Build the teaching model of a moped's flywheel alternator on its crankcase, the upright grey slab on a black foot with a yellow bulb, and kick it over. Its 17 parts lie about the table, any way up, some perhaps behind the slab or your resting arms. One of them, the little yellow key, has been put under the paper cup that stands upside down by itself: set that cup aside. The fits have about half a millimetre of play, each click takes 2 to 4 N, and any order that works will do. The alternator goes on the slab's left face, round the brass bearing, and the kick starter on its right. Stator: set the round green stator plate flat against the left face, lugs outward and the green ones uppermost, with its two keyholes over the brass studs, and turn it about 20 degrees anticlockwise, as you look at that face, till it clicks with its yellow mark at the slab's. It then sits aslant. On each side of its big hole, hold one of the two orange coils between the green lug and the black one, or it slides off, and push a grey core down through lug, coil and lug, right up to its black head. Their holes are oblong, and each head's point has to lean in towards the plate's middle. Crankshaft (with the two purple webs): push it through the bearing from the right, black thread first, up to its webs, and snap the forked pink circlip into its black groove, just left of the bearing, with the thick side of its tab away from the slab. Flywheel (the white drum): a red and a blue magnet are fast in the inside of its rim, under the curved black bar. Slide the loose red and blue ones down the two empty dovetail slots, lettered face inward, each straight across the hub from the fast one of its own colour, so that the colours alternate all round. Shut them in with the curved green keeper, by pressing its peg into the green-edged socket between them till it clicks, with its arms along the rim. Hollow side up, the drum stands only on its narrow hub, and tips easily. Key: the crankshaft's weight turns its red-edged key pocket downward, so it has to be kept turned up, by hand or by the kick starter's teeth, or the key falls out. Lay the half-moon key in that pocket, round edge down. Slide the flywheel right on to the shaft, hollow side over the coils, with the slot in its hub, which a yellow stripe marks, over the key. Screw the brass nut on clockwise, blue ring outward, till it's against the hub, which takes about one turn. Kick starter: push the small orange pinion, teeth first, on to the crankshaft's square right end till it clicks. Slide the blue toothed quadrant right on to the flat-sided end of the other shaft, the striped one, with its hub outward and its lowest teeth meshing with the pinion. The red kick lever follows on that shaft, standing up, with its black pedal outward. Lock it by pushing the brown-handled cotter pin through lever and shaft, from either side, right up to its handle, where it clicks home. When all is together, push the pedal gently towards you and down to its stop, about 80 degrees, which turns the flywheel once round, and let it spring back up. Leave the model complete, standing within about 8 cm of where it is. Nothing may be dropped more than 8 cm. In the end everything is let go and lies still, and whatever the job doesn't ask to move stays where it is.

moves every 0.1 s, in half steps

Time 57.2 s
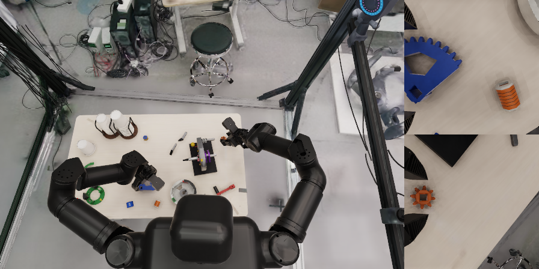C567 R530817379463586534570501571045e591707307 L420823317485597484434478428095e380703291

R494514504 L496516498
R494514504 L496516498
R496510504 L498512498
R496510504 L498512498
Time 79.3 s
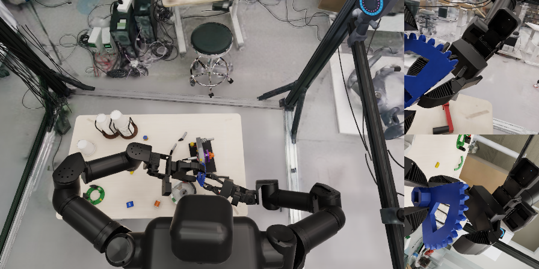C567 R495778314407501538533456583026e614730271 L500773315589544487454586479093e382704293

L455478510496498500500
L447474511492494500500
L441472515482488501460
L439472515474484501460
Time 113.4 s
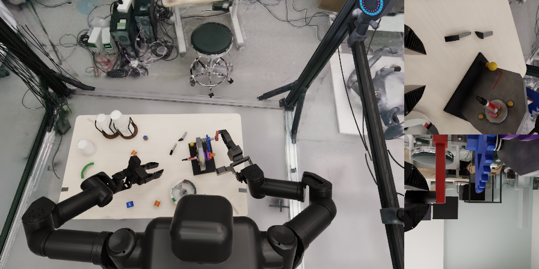C567 R525778373460500592499400500017e607731281 L445803335569561539562479424040e366708259

L534480532500510494500
L532482530500508494500
L544480534498512492500
L560472545501516490500
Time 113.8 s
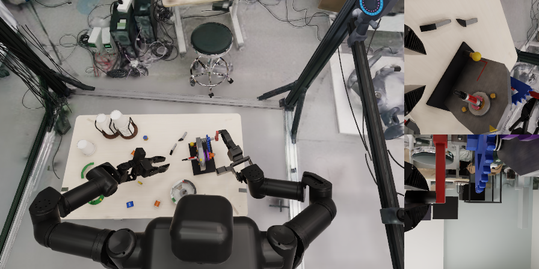C567 R525778373460500592499400500017e607731281 L454799341576557533554474420040e369710267

L534480532502510494500
L534484532500510494500
L544486536499514490500
L560476547501516488500
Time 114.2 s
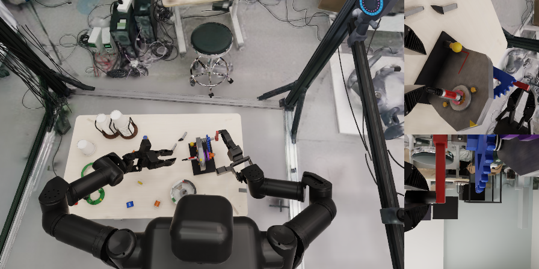C567 R525778373460500592499400500017e607731281 L463796348582552525544471415040e373713276

L532486532500508494500
L534490532500510492500
L546492539499516490500
L556490545499516488500e548516567
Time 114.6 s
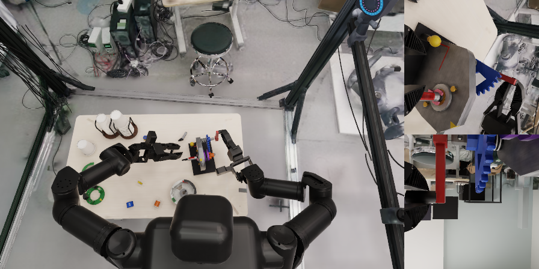C567 R525778373460500592499400500017e607731281 L472794354587546517534467412040e379716286

L532494534498510492500
L523502527500508496500
L525502525500508496500
L529500522500510494500
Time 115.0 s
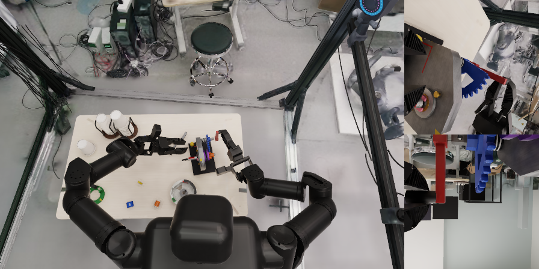C567 R525778373460500592499400500017e607731281 L479793360590542510526465410040e386718293

L521500519498508494500
L515502517498504496500
L511502515500504498500
L511500511500504498500
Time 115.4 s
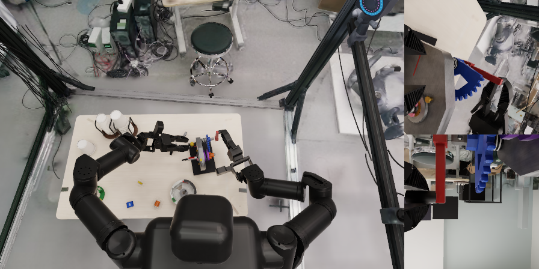C567 R525778373460500592499400500017e607731281 L482794362592539506522464409040e391720297

L511500511500504496500
L511500511
L511502511500504498500
L508498506
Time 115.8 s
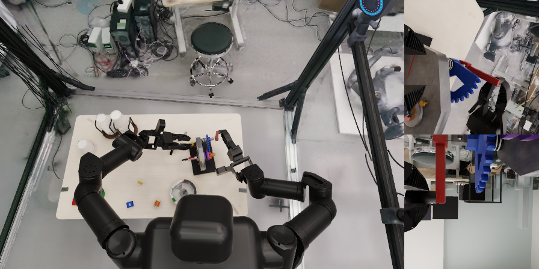C567 R525778373460500592499400500017e607731281 L484794364593538504518464409040e394722299

L502498504
hold
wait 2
R498498500498500502490
R496494500498502504490
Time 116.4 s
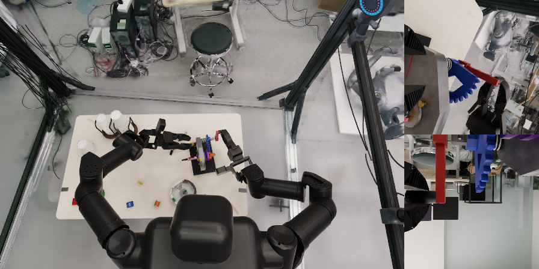C567 R524777373460500592500400501017e607731281 L484794364593538503518464409040e395722300

R494494500
R494498500
R494500498
R494500498
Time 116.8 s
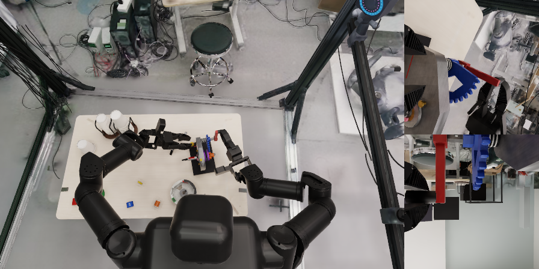C567 R523777373461500592501400501017e607731281 L484794364593538503518464409040e395722300

R494500498
R494500500
R494500500
R494500500
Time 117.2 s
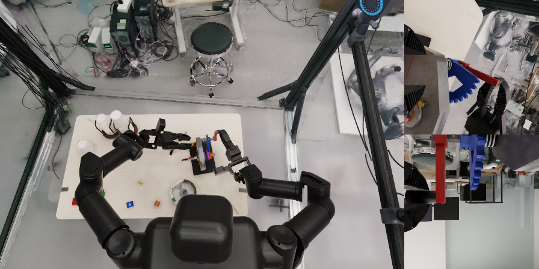C567 R523777373461500592501400501017e606732281 L484794364593538503518464409040e395722300

R494500498
R492500498
R492500498
R492498498
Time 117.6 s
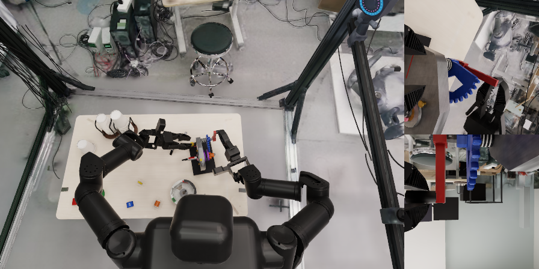C567 R521777373461500592501400501017e606732282 L484794364593538503518464409040e395722300

R488498497
R484500497
R482500497
R486498497
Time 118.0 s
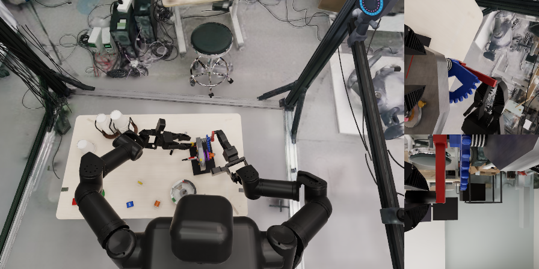C567 R519777373461500592501400501017e604733283 L484794364593538503518464409040e395722300

R490498497
R492498498
R494498498
R494500498
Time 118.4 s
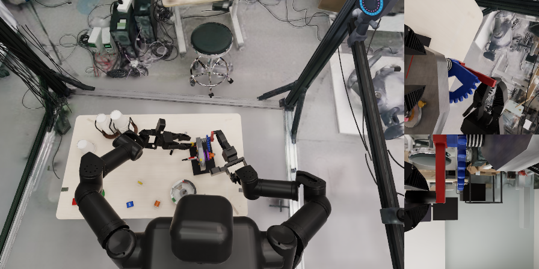C567 R518777372461501592501400501017e604734283 L484794364593538503518464409040e394722299

R496498500
R496498500
R496500498
R496500498
R496498500
R496498500
R496500498
R496500498
R496498500
R496498498
R496498498
R496500498
R496500498
R496498500
R496498500
R496500498
R496500498
R496498500
R496498500
R496500498
R496500498
R496498500
R496498500
R496500498500498500516 L475494487504506506492
R496500498500498500516 L449486473507512512492
R496498500500500500514 L436480470509514515494
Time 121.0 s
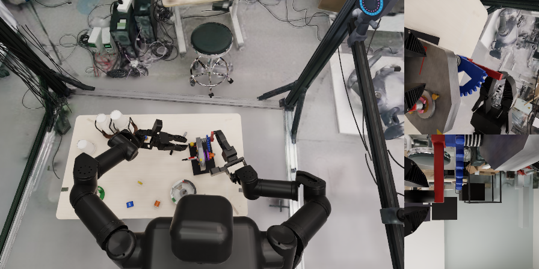C567 R518777372461500592501400501028e604734283 L477792361590543500515468407034e390718297

R498500500500500500507 L461484480505510510500
L459488478507512510500
L450488467509516515500
L436484466511516517500
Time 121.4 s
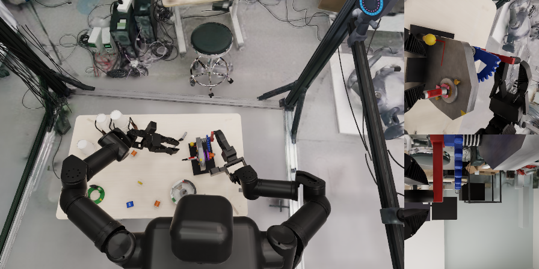C567 R517777372461500592501400501032e604734283 L466790356586551494509475404033e384712293

L465488480506510508500
R507500488 L465492478505510510500
R511500479 L450498465509516517500
R511502475 L444492469511516517500
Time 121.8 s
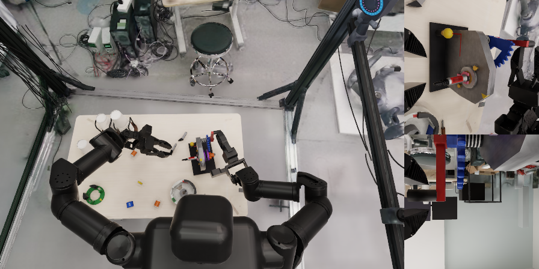C567 R519777370461500592501400501032e605733281 L457789350579560490502481402033e379708289

R512500469496498502500 L446498467511518517500
R516498461494496504500 L444502461511520519500
R516500465494496504500 L452502467509516517500
R516498463489494509505 L454506467511518517500
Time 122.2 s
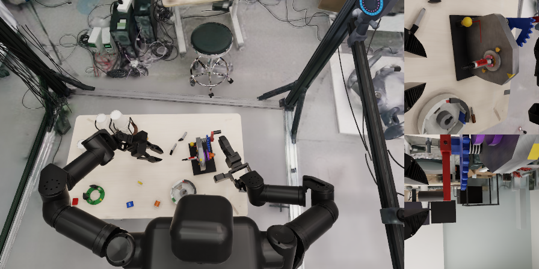C567 R521777363458503591504400505033e610730277 L446789343569570485491488401033e375704283

R518494461483490517505 L448512463513522519500
R520492471485492513500 L458510468509516515500
R520490473483492513500 L460516470509516515500
R516490469479490517500 L452524463511520519500
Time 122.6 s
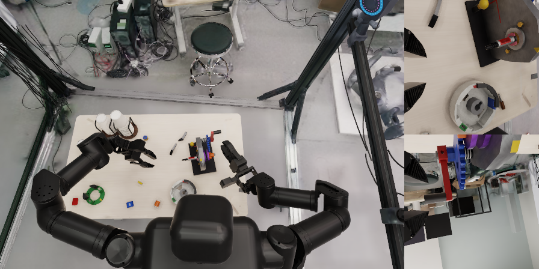C567 R525776356451510587515403519037e617724271 L435793337557580483479494402033e372702278

R517490477483494513500 L460520468509516515500
R513488477483494513500 L464522468509516515500
R512490471477492515500 L456530466511520519500
R513492477481494511500 L462528470509516515500
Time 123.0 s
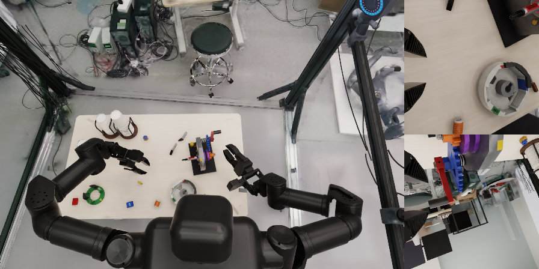C567 R527775350446517582523409534037e622717264 L426798330545588482468498405033e370702273

R511490479481496511500 L464530470509516515500
R509492474477496513500 L458538468511518519500
R509490476481496511500 L464536468509516515500
R507492478481496511500 L466538468507516514500
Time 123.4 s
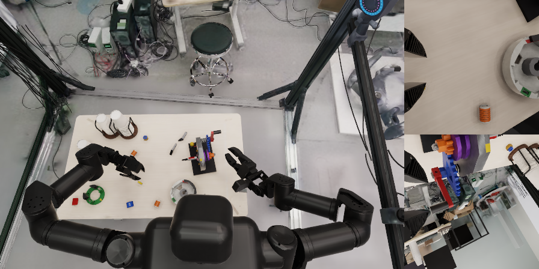C567 R529774345441524577529417548037e625711259 L417805325532593485457500410033e368702269

R505494476477496511500 L460546466509518517500
R505492478477498509500 L462546466509518517500
R503492474473500511500 L481526477504510508500
R504492468467500512500 L499508490
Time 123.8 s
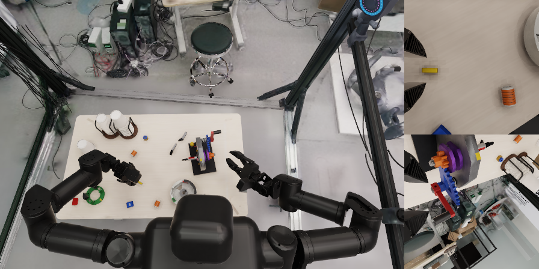C567 R530774339438535571534431564037e627707254 L411812320522597487449500414033e367703266

R502492466465500512500
R500494466465502510500
R496496466466504508500
R494498468466506506500
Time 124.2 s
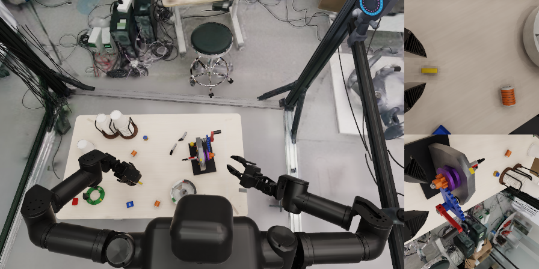C567 R530774332437548561540453578037e628702250 L411812320522597487449500414033e367703266

R492500469466508506500
R490500469466508504500
R488504467466510502500
R486504469466510500500
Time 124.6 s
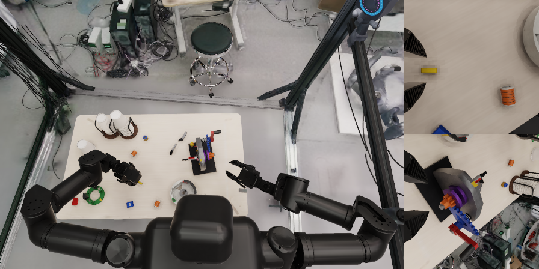C567 R528776325440562551548477585037e628701250 L412812320523597487449500414033e367703266

R482508469466512498500
R482506471468514496500
R478510469470514496500
R477514473470514494500
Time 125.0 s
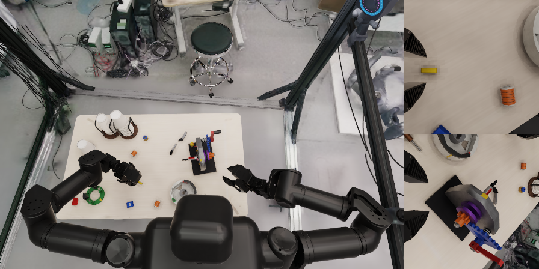C567 R525779318447575540557497582037e627703258 L412812320523596487449500414033e367703266

R478520471470516492500
R477522475472518490500
R476528471471520488500e470516576
R474530471473520488500e466516576
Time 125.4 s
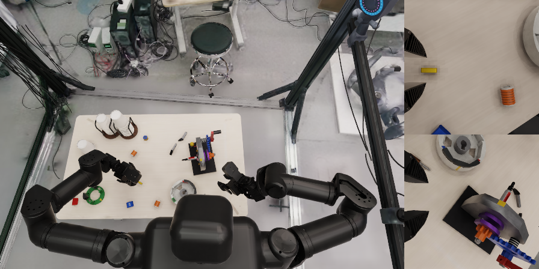C567 R520784312458586530569509572037e621708272 L412812320523596487449500414033e367703266

R476536469473520486500
R474540465473522486500
R470546464475524485500
R470550460475524483500
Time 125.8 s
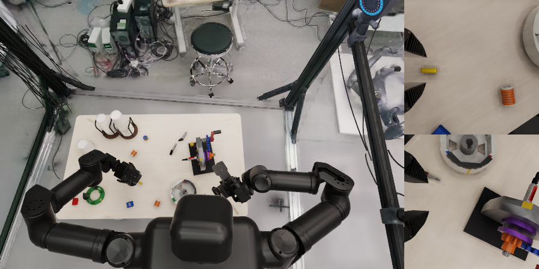C567 R515792305472594519581513557037e612715285 L412812320523596487449500414033e367703266

R468554456477524483500
R468556458479526483500
R480536469485514489500
R481534473489512489500
